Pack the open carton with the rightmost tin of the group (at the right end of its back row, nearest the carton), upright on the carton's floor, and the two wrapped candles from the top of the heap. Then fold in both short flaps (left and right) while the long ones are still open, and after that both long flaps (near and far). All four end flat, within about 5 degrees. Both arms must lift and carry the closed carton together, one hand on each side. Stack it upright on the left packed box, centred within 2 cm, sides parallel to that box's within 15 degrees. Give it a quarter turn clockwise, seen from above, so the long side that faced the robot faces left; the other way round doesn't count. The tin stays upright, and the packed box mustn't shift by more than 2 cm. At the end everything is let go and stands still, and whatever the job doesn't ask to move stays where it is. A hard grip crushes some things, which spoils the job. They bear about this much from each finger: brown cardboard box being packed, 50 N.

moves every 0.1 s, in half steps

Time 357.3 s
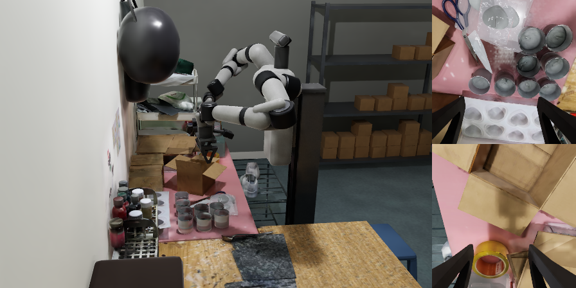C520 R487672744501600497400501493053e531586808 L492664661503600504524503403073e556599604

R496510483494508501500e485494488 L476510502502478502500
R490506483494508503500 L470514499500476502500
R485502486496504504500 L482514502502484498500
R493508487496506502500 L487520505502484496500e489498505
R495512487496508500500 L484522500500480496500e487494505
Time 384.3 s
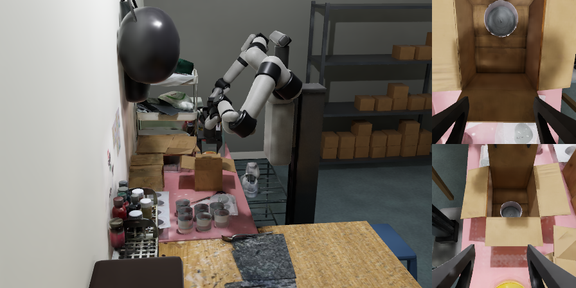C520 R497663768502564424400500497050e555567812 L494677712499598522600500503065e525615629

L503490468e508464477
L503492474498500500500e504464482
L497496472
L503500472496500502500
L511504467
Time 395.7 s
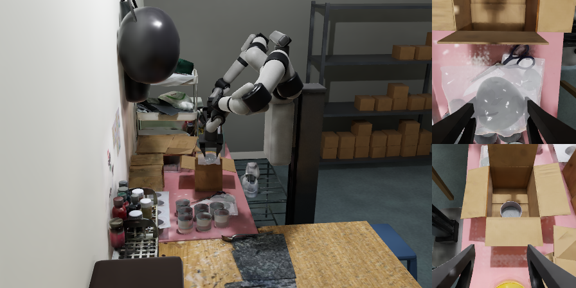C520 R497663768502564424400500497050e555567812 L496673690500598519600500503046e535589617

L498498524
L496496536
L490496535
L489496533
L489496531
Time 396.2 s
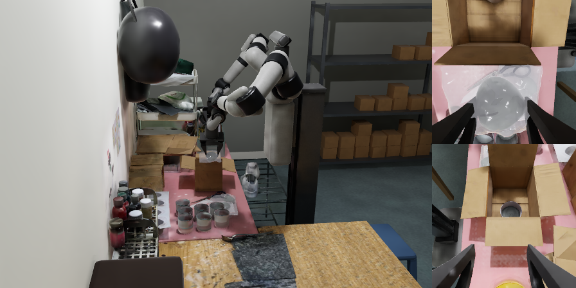C520 R497663768502564424400500497050e555567812 L497673696501598518600499503046e531592620

L491496531e478504520
L489496533e476502522
L485494531
L491494531502500502500
L491496531
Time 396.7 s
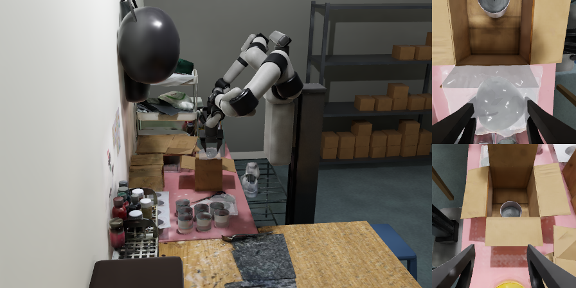C520 R497663768502564424400500497050e555567812 L496673704501598519600498503046e525595626

L489496533
L491496533
L491494533
L489502531e479504526
L489508529e479504528
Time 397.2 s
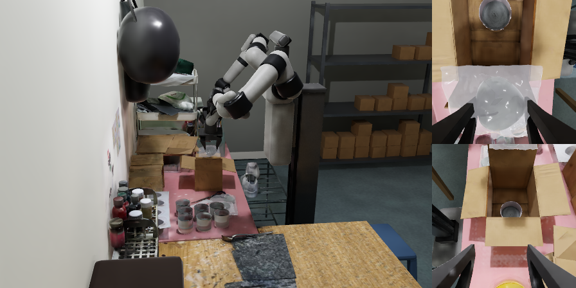C520 R497663768502564424400500497050e555567812 L495673711501598519600498504046e520599631

L489510529500500504500
L495510532498502502500
L497514532
L495514530498500502500
L495512526
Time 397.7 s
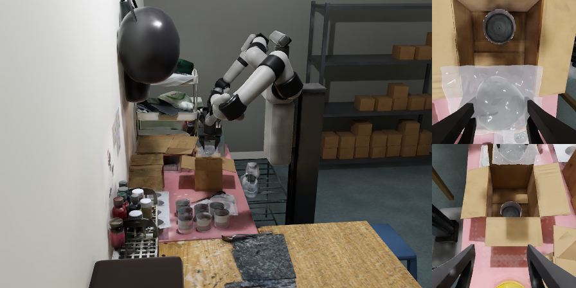C520 R497663768502564424400500497050e555567812 L494675717500598517600500503046e516602637

L496518518498500500500e485498527
L495524512496500500500e485494525
L493526509496500502500
L492522515498500504500
L495528514496500504500
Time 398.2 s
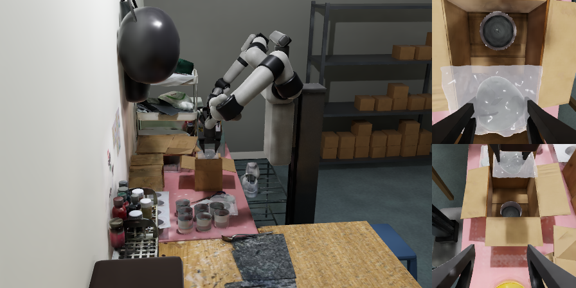C520 R497663768502564424400500497050e555567812 L494681720501599514600499503046e514604643

L497530512494500501500e489504529
L495526512e489498527
L495524508498500502500
L490524503498500504500
L494530497
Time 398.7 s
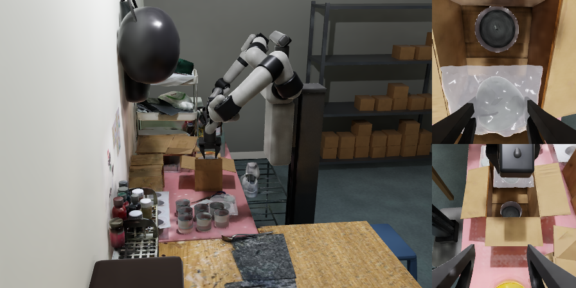C520 R497663768502564424400500497050e555567812 L494689720501600509600499504046e512606648

L496530500498502502500
L496528500e497500514
L496528502498500502500
L494526499
L492526501
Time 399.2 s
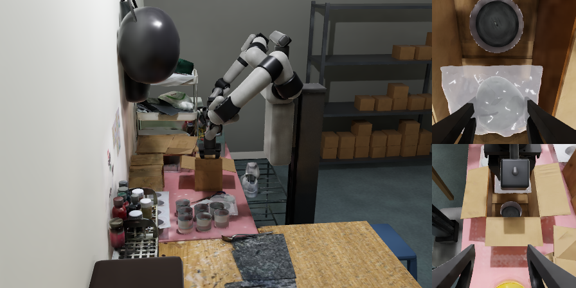C520 R497663768502564424400500497050e555567812 L494696719501600506600499503046e512608650

L498530502500500502500
L496532502
L496530502500502502500e499508514
L496530502e499506514
L496528502500500502500
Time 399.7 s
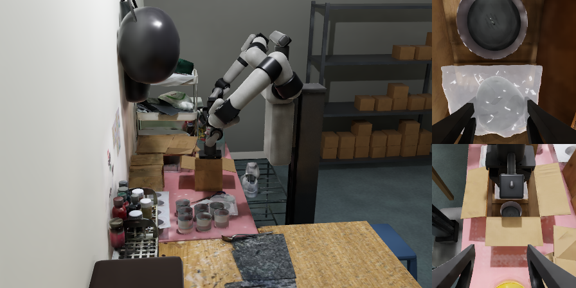C520 R497663768502564424400500497050e555567812 L494703719501600505600499503046e512610652

L494524501
L496518502
L496518502
L496520502
L498522502
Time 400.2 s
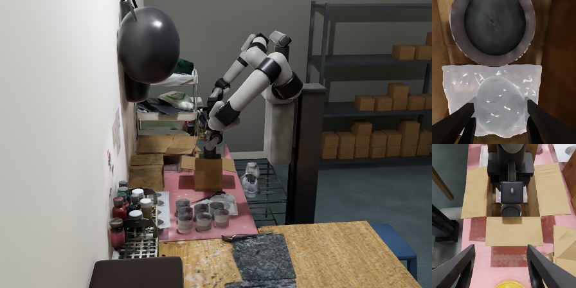C520 R497663768502564424400500497050e555567812 L494708719501600505600499503046e512613653

L496518502
L496516502
L496514502
L496514502
L496514502
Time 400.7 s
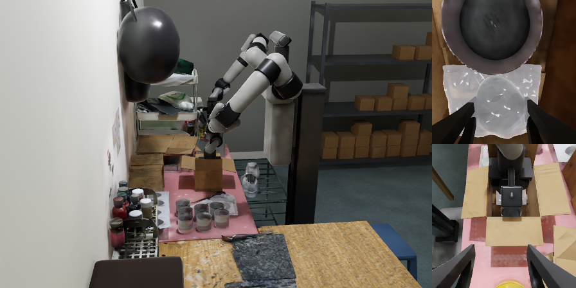C520 R497663768502564424400500497050e555567812 L494711719500600505600500503046e513615654

L496512502
L498512502
L498512502
L498512502
L498510502
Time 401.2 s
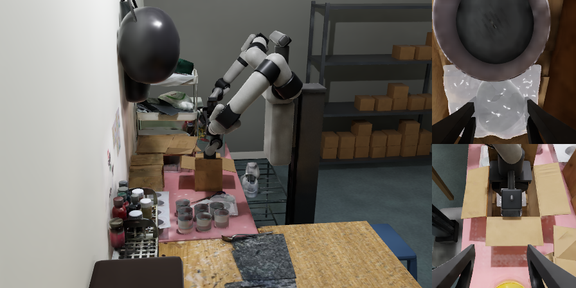C520 R497663768502564424400500497050e555567812 L494714719500600505600500504046e513616655

L498512502
L498512502
L498512502
L498510502
L498510502
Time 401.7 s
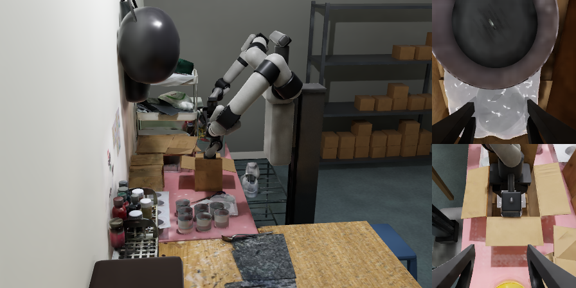C520 R497663768502564424400500497050e555567812 L494716719500600505600500504046e513617655

L498508502
L498504502
L498504502
L498504502
L498504502
L498504502
hold
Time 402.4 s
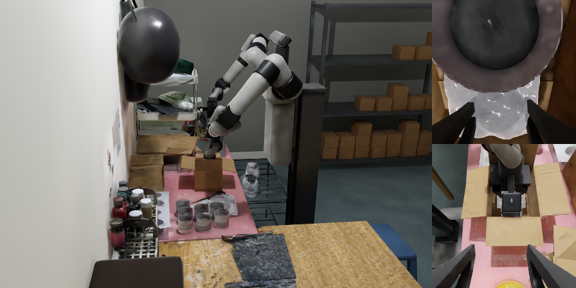C520 R497663768502564424400500497050e555567812 L494717719500600505600500504046e513617656

hold
hold
hold
L500500502498500500514
L500500502498500500510
L502498500500500500506
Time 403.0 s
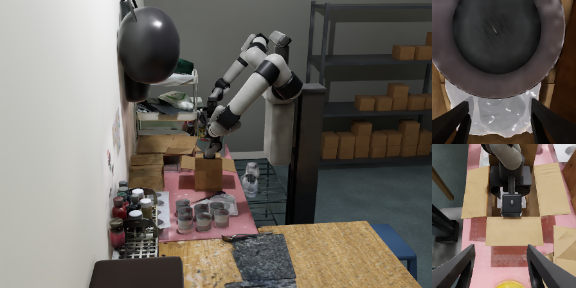C520 R497663768502564424400500497050e555567812 L493717719499600505600500503056e513618656

hold
hold
hold
L500466500
L500432500
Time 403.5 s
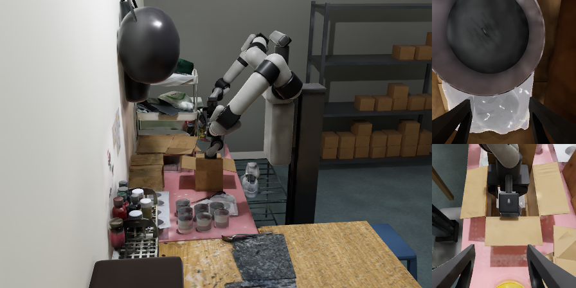C520 R497663768502564424400500497050e555567812 L496713720501600505600499502056e513616655

L494402503506500501500
L485388507510498503500
L487386493510498503500
L489386487512498503500
L490398457514498501500
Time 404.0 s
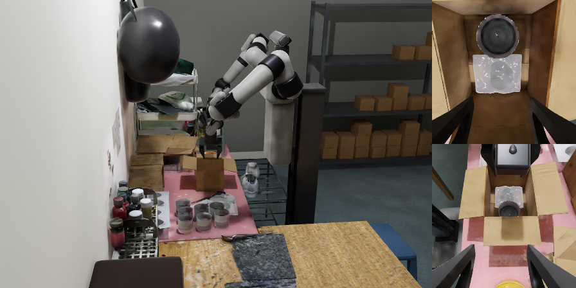C520 R497663768502564424400500497050e555567812 L495689721500599514600499502056e513603646

L491408431514498501500
L493448433506496501500e541446430
L495478451e528476461
L505496472
L507494473
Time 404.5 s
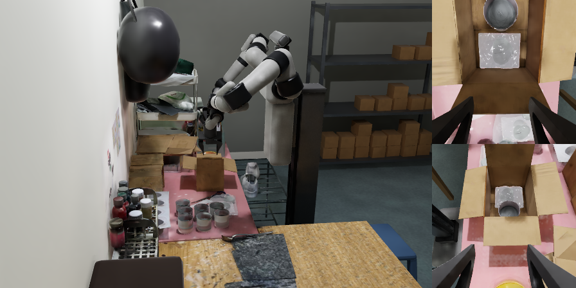C520 R497663768502564424400500497050e555567812 L495677709500598520600499503056e520591632

L503496468
L505496468
L507496471498500502500
L505496474
L504500476
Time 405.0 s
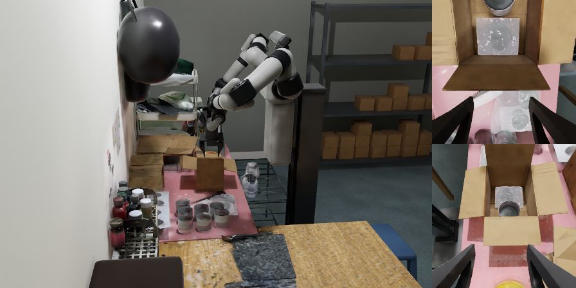C520 R497663768502564424400500497050e555567812 L496676702499598519600500503056e525587627

L507506475
L509508471498498500500
L507506473496498500500
L507508475
L509508473
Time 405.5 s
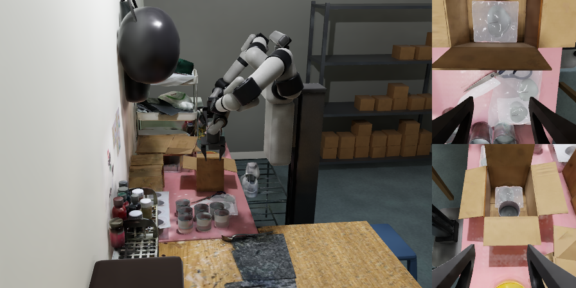C520 R497663768502564424400500497050e555567812 L498679695499599517600500504056e528585624

L509508473498500500500
L506506477
L506510481498500500500
L508514479
L510516479498498500500
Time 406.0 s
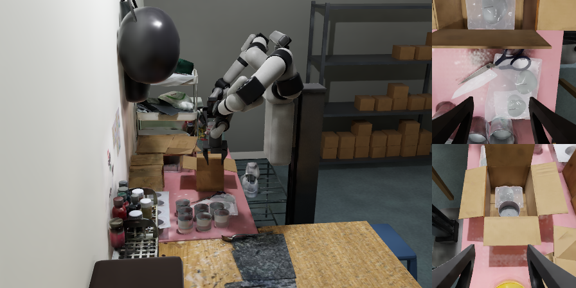C520 R497663768502564424400500497050e555567812 L500681690500599515600500504056e531584622

L510518477
L508520477496498500500
L507520475
L505518474
L504516476498498502500
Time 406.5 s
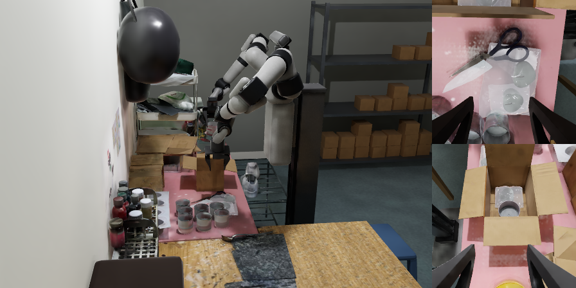C520 R497663768502564424400500497050e555567812 L503685684500599513600499505056e534584621

L506518479
L506520479498498502500
L509522475
L506520477496498500500
L506520477
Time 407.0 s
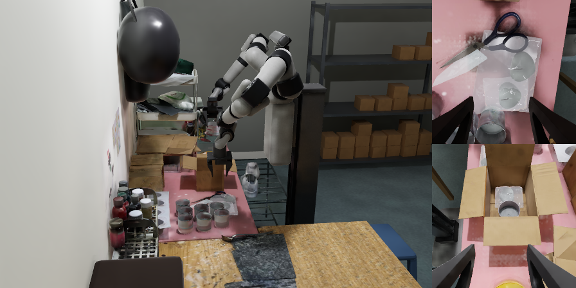C520 R497663768502564424400500497050e555567812 L505690680500599511600499506056e535585619

L506518477498498502500
L508520477498498502500
L506518479
L506518481498498500500
L506518479
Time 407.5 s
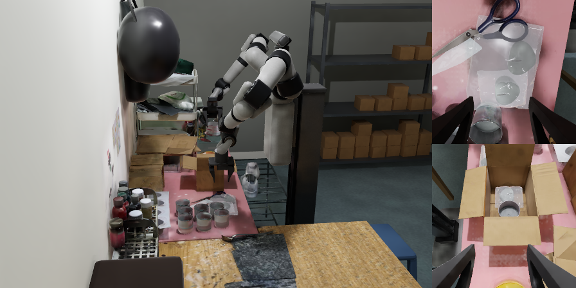C520 R497663768502564424400500497050e555567812 L507694674500600509600499508056e537586618

L507520475498498502500
L509520475496498502500
L510522477
L508520477498498500500
L507520475
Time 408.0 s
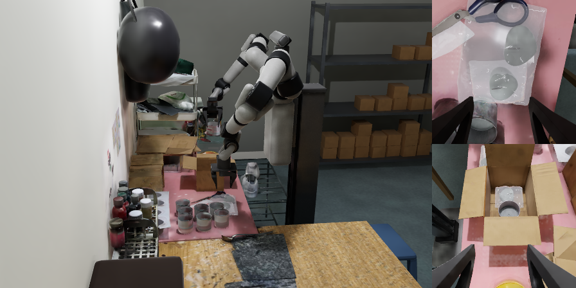C520 R497663768502564424400500497050e555567812 L509699669500600507600499509056e538587617

L506518479498498502500e511512491
L503520486
L505520492
L493516493
L490516495
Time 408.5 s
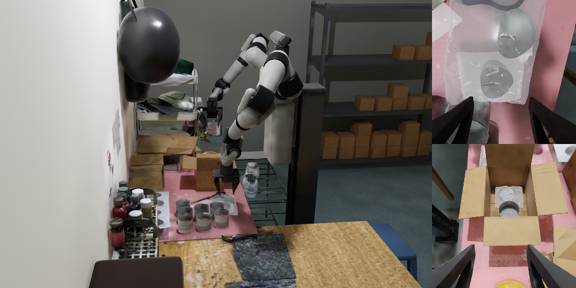C520 R497663768502564424400500497050e555567812 L512704665501600505599498510056e539590616

L492514499
L494512503
L494510501500500502500
L492510499
L492510501
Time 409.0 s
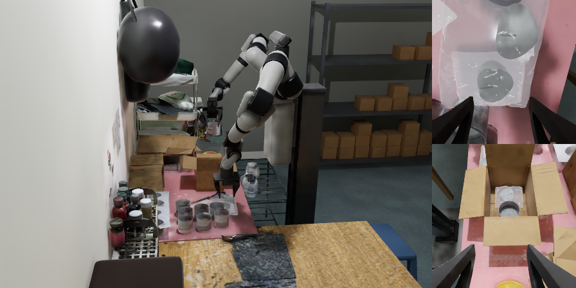C520 R497663768502564424400500497050e555567812 L512707664501600505599498510056e539593617

L492508501
L492508501
L490508501
L490508501
L492508503
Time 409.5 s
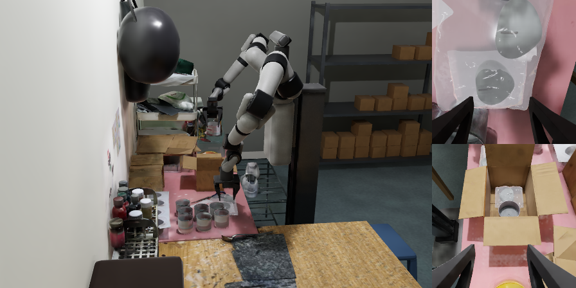C520 R497663768502564424400500497050e555567812 L513710664501600505599498511056e539594617

L492508503
L492508501
L492506503
L492506501
L492506503
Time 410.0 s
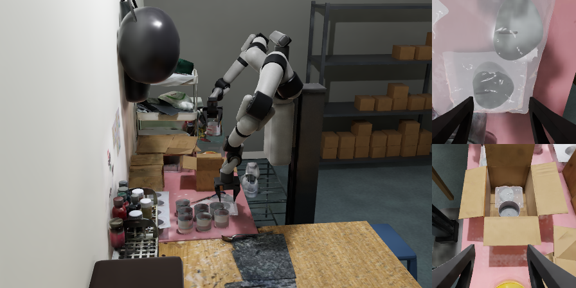C520 R497663768502564424400500497050e555567812 L513712663501600505599498510056e538595617

L490504503
L489500505
L490498503
L492498503
L490498503
L492498501
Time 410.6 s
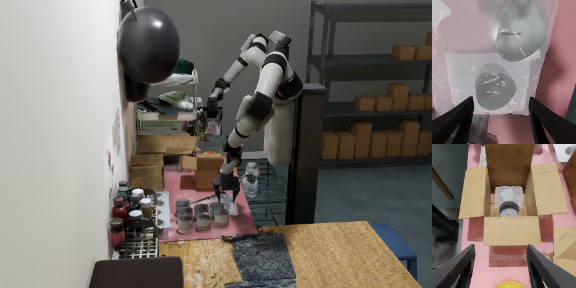C520 R497663768502564424400500497050e555567812 L512712664501600505599499510056e538596617

L496500502
hold
hold
L498504502498500500507
L498510502498500500507
L500512502
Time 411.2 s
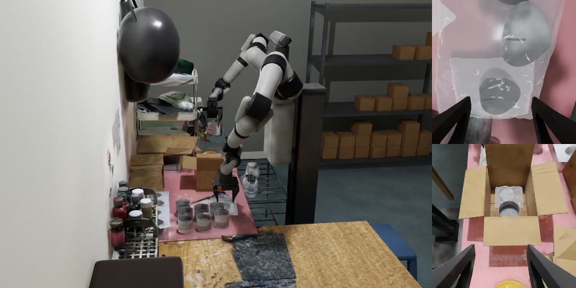C520 R497663768502564424400500497050e555567812 L511713665500600505600500510061e537597617

L502512498
L500510498
L498508500
L498508500
L500510500
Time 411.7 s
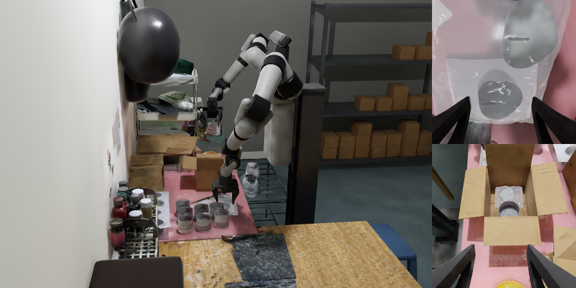C520 R497663768502564424400500497050e555567812 L511715664500600504599499510062e537599618

L500510500
L500510500
L500510502
L500510504
L500510504
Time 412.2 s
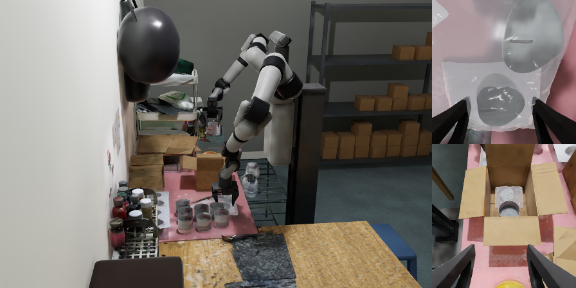C520 R497663768502564424400500497050e555567812 L511718664500600504599499510062e536601619

L500506502
hold
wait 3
L500500500500502500495
L500500500500502500495
L502500500500500500492
